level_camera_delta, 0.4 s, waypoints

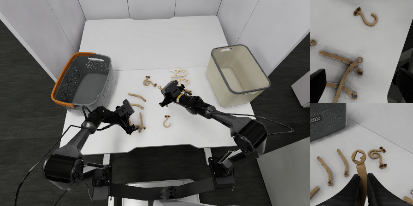R 48 780 497, -56 52 65, 73 -6 68, 10. L -112 829 346, 55 81 21, 46 -9 -88, 90. Camera 993, 0 88 48, 100 0 0

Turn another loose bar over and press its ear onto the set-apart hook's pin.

R534570514494477447490 L480575521507550530501
